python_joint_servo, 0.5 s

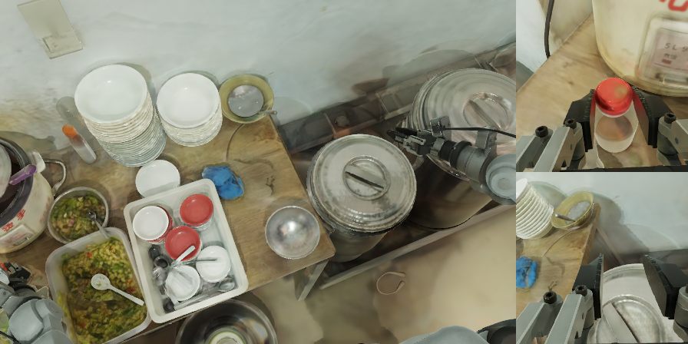R joints -148 9 118 118 117 -27 11, 530 -345 228, 81 31 -50, 12 -92 -37, 36. L joints 116 27 -50 -70 -131 6 -14, 648 693 112, 70 37 -62, 47 -88 0, 31. Camera 162 212 1280, 36 -17 -92, -42 -91 0
right.servo_j([-2.589, 0.163, 2.060, 2.053, 2.047, -0.473, 0.196])
right.gripper.move(0.036)
left.servo_j([2.033, 0.476, -0.872, -1.221, -2.287, 0.110, -0.251])
left.gripper.move(0.031)

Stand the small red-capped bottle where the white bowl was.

right.gripper.move(0.037)
left.servo_j([1.954, 0.469, -0.862, -1.235, -2.274, 0.170, -0.273])
left.gripper.move(0.012)
